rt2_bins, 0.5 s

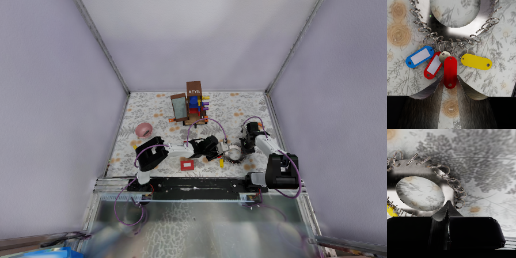R 195 -296 26, 17 9 -98, 3 -100 -8, 0. L 179 -121 27, 15 -68 -71, -98 -21 0, 22. Camera -173 -1 957, 51 2 -86, 1 -100 -2

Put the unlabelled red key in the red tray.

0 128 124 128 128 128 128 255 128 144 126 132 130 129 255
